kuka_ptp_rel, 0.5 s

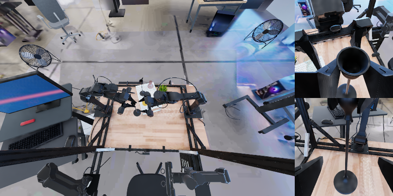R joints 9 97 100 -26 1 0, -65 52 372, -11 92 -38, 99 12 1, 77. L joints -14 82 113 -61 0 0, -77 86 436, -16 -83 -53, -98 19 0, 25. Camera -313 -20 1010, 45 3 -89, 2 -100 -2

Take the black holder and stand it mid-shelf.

R: PTP_REL {A1 0.39, A2 5.33, A3 6.57, A4 -1.36, A5 0.08, A6 0.13}
R: GRIP(47.0)
L: GRIP(0.0)
